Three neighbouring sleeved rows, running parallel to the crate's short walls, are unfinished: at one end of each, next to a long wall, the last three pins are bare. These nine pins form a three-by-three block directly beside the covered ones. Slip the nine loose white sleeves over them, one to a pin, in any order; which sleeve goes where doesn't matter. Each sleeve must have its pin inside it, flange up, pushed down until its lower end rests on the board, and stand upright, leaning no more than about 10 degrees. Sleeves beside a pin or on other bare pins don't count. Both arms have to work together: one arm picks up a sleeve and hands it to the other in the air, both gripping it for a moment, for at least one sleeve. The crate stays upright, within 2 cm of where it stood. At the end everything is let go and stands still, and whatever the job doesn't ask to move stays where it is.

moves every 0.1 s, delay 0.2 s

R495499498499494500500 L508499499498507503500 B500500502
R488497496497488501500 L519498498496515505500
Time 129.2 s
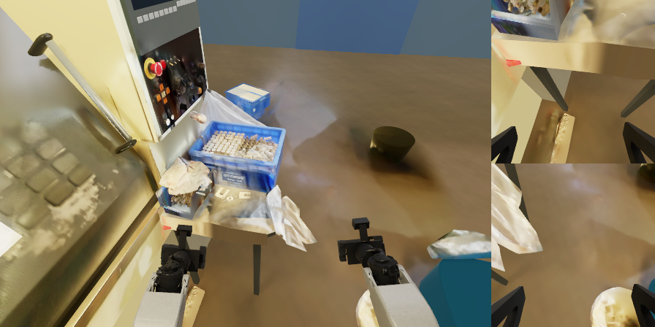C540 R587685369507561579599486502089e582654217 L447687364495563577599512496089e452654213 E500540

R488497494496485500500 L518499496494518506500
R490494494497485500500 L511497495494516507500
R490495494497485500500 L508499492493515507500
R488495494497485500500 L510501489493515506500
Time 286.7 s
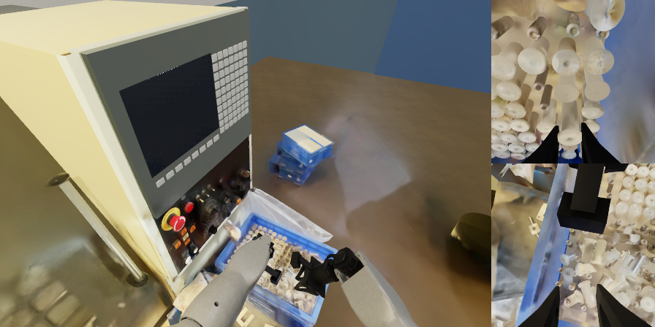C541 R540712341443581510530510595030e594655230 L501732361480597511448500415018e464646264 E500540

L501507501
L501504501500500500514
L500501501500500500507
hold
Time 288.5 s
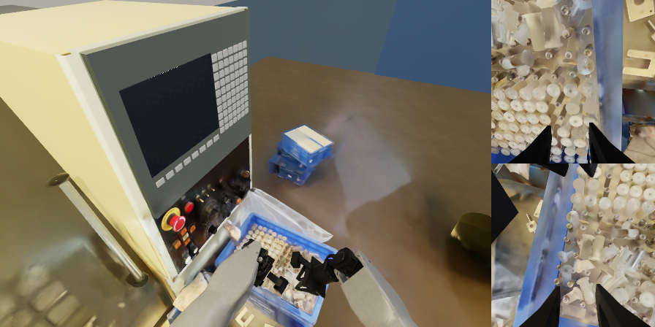C541 R542713341447584512535509593027e594656230 L511719351513597518437522425031e450651248 E500540

R486511506498510489500 L496491466502509484500
R490512507498509489500 L493493467502508486500
R494508505499505492500 L492497478501505492500
R493506504499504494500e478501502 L495498481501504493500
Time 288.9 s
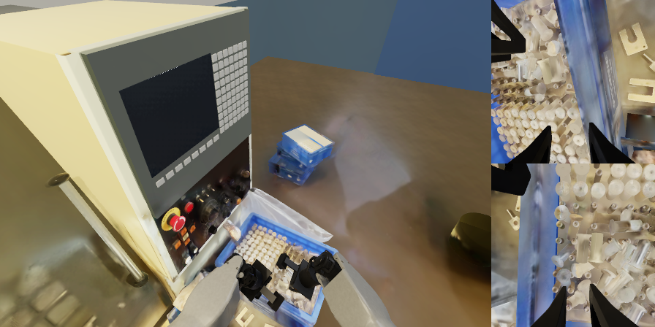C541 R537719342464592515548505588019e587656231 L514713339539590520436542435031e439653236 E500540

R496507504499506494500e475501501 L499495483501504492500
R493508502498506495500 L498493484502504492500
R489506499498503496500 L495499484501504494500
R495505500499502496500e480500499 L494500489500502497500
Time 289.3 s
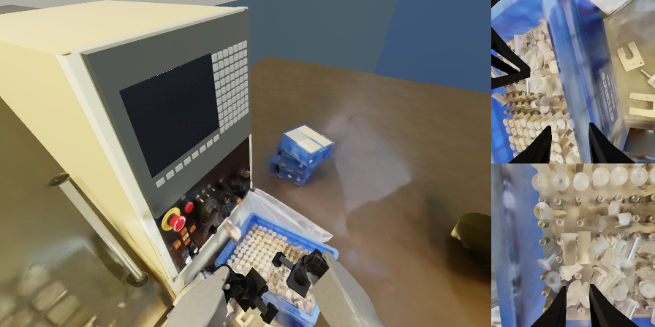C541 R536722344474595517554500584019e580657232 L514711333551584519437551441031e432652229 E500540

R499503503e478500498 L495500495
R495505502 L498499499
R491508498
R495510498
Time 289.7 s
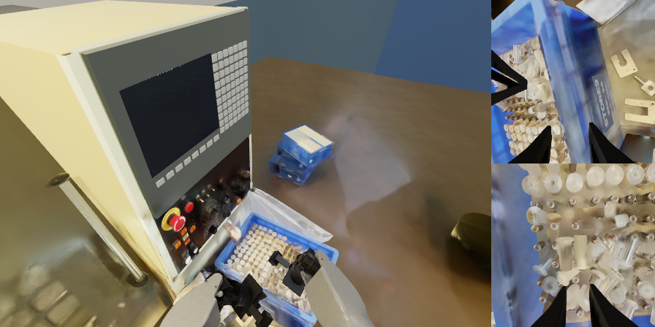C541 R535723346479596517557498582019e574657232 L512712329554582518438553443031e429651226 E500540

R496508501e485499500
R496506500e484499499
R495502499
R494501497
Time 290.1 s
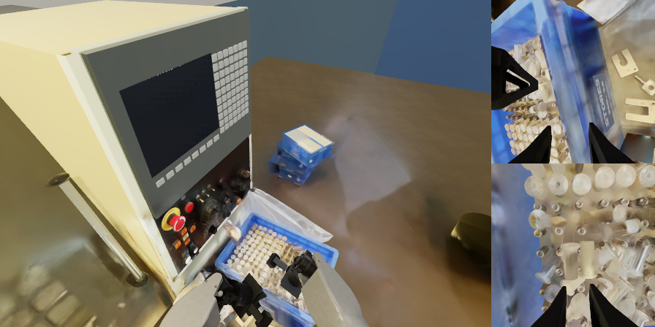C541 R534726346479596517557498582019e571657233 L512712329554582518438553443031e429651226 E500540

R498502497
R499501498
R499502498
R499501498
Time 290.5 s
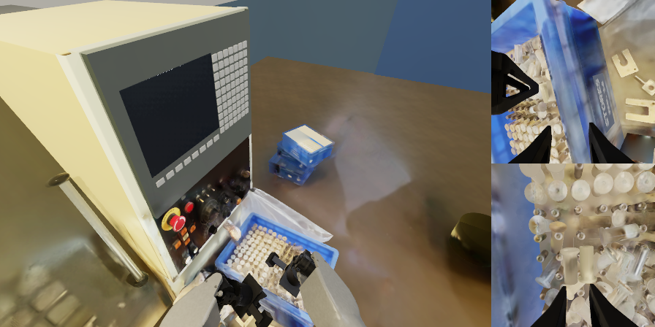C541 R533726346478596517557498582019e568657233 L512712329554582518438554443031e429651226 E500540

hold
hold
hold
hold
R499502499500498500500
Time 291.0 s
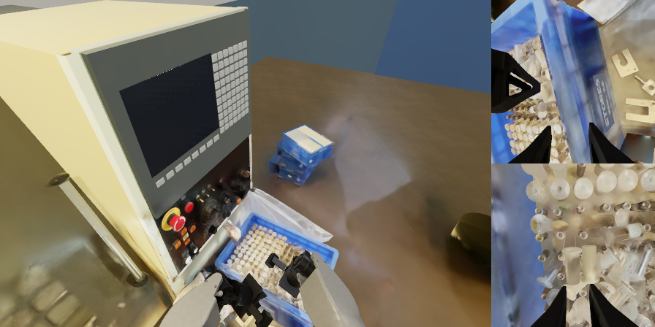C541 R533726346478596517557499582019e568657232 L512712329554582518438554443031e429651226 E500540

R498505499500496501500
R498505499
R500505501
R500504502
R498506502
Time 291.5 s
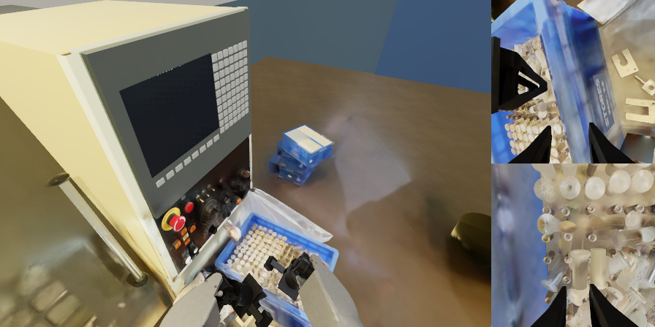C541 R532729344477596515554499584019e568657232 L512712329554582518438554443031e429651226 E500540

R498505503e491498502
R498502503e492498502
R498498503
R498498502
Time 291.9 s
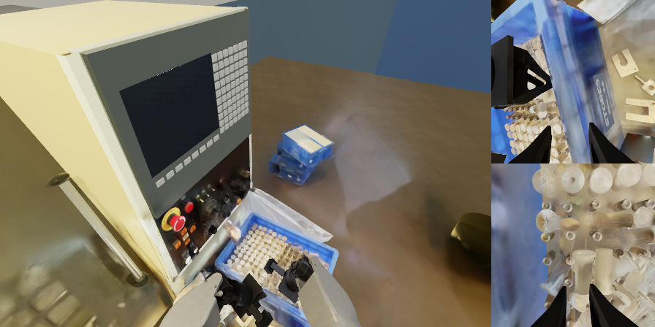C541 R532732344477596515554500584019e567657233 L512712329554582518438554443031e429651226 E500540

R499498502
R500498502
R500498502
R500498502
R500498502
R500498501
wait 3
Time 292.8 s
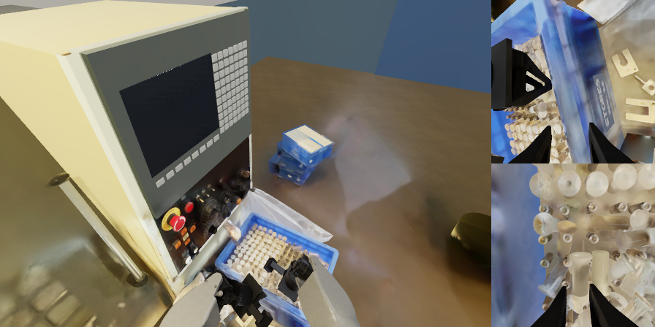C541 R532731345477596515554500584019e566657233 L512711329554582518438554443031e429651226 E500540

R500503501
R499506501
R498508500
R498507500
R498507501
R499506501
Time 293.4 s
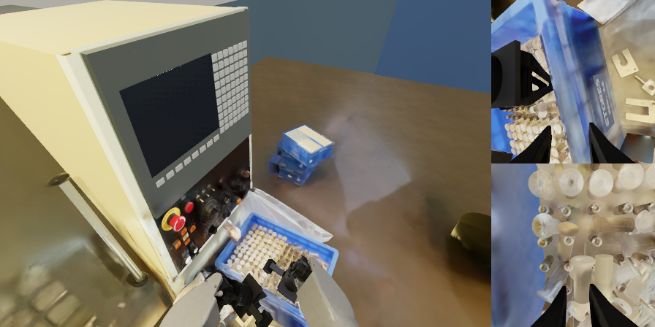C541 R531734345477596515553500585019e565657233 L512711329554582518438554443031e429651226 E500540

R499503501
hold
hold
hold
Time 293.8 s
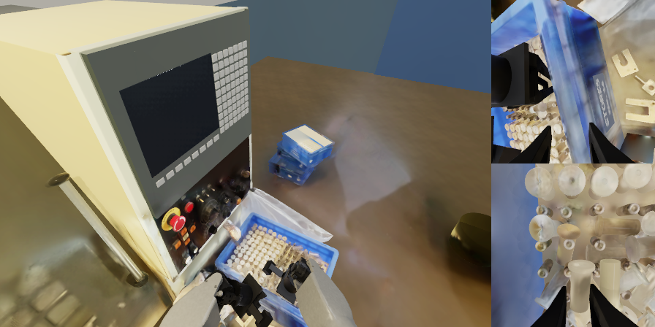C541 R531736345477596515553500585019e565656234 L512711329554582518438554443031e429651226 E500540

hold
R500499500500500500495
R500499500500500500495
R500499500500500500491
R500499500500500500492
R500499500500500500493
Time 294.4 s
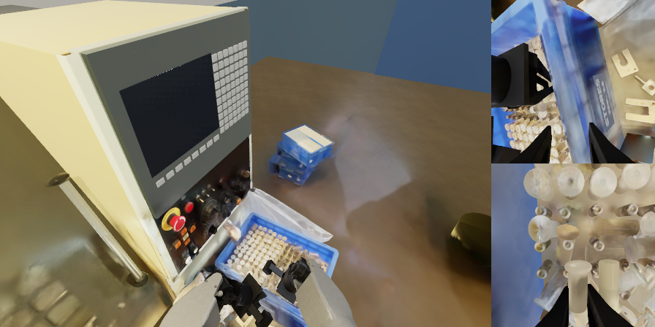C541 R531736345477596515553500585014e564656234 L512711329554582518438554443031e429651226 E500540

R500499500500500500495
R500499500500500500495
R500487500500500500505
R500474500
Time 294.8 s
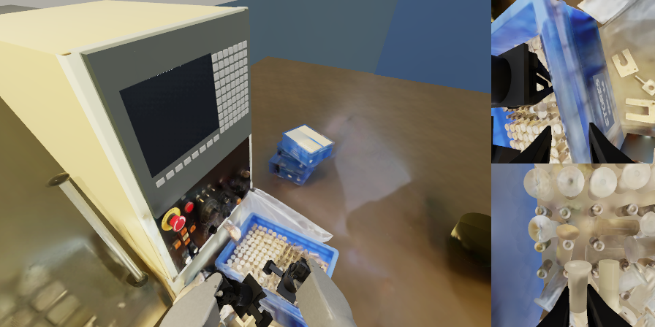C541 R531736345477596515553500585014e565656234 L512711329554582518438554443031e429651226 E500540

R500475501502495506500
R502483501503491512500
R506490500503489514500
R509492499503489514500
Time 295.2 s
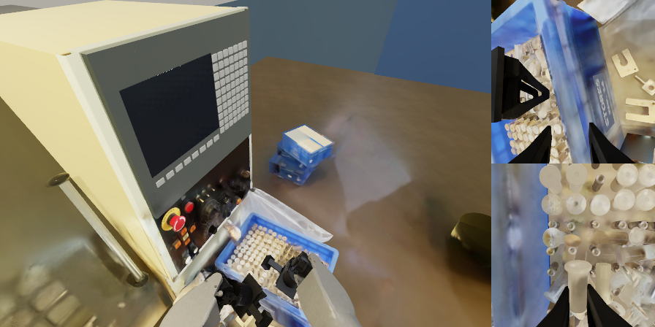C541 R528728346470594515549502587014e567657234 L512711329554582518438554443031e429651226 E500540

R505492497503489514500
R504492496502489514500
R504493496502489514500e519498506
R506493497502489515500e519497508
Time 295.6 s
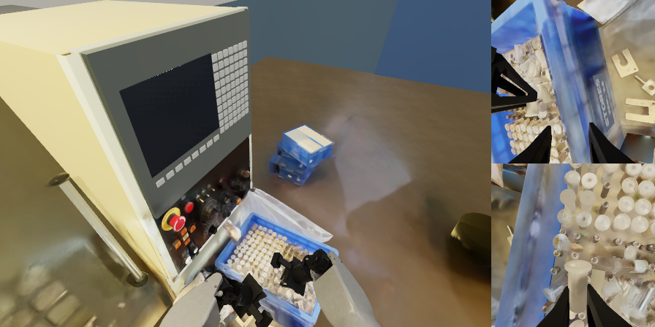C541 R529723346448585512534507594014e573657234 L512711329554582518438554443031e429651226 E500540

R511492499503489514500
R510491501503489514500
R507493500502491512500 L510496511
R506496500502492510500 L520493522
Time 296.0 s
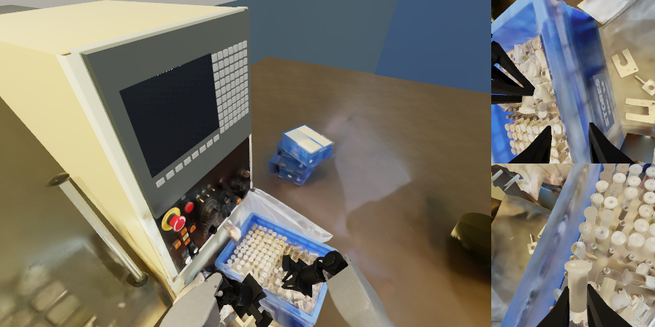C541 R530720344429570504516510598014e578656237 L512711329554582518438554443031e430651226 E500540

R505496499502493508500 L526489530
R505497499501496505500 L522489524
R505497500500497505500 L517497516
R504498499500496505500 L516503511
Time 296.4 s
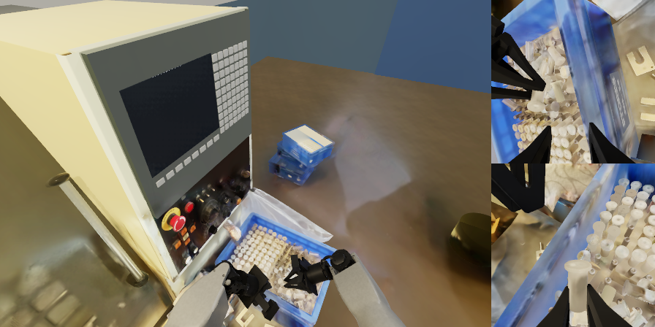C541 R532718344420560498504508600014e580655241 L518709336554582518438554443031e435652232 E500540

R504500499500496504500 L513507508
R504498500501497503500 L512503508
R504498500501498503500 L512500508
R503499500e510497504 L509500508
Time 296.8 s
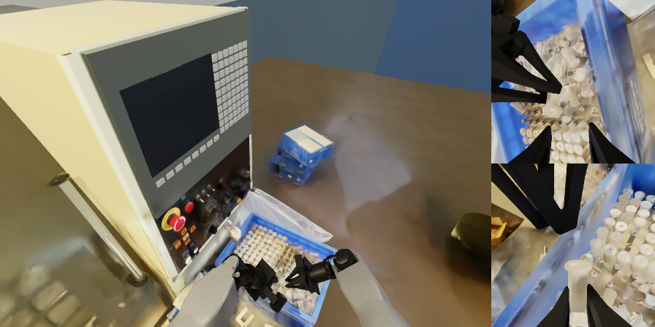C541 R533718343416554494498508600014e581654244 L523710340554582518438553443031e440653237 E500540

R503500499500498502500e511497504 L507501506
R506501499 L506502505
R506500501500499501500 L507502505
R503499500500498502500 L507501505
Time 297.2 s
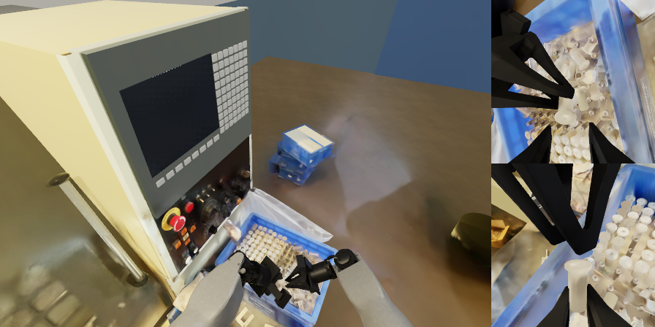C541 R533717343414551492495507600014e583654245 L526710342555582518438554443031e443653239 E500540

R502500499 L505500503
R502499500 L503499502
hold
hold
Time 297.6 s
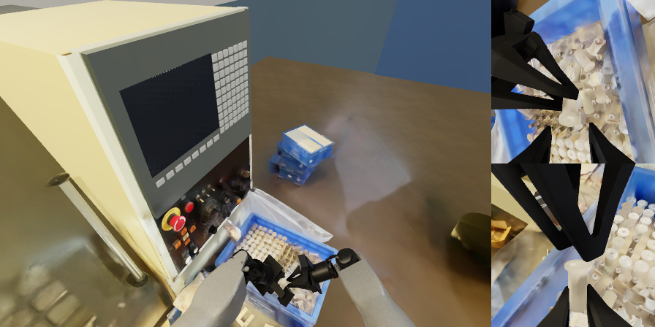C541 R533717343414549491494507600014e583653246 L528711344555582518438554443031e445653240 E500540

hold
L502503500501500501500
L504505500501499502500
L506506499501499503500
L507505499501499502500
L506503499
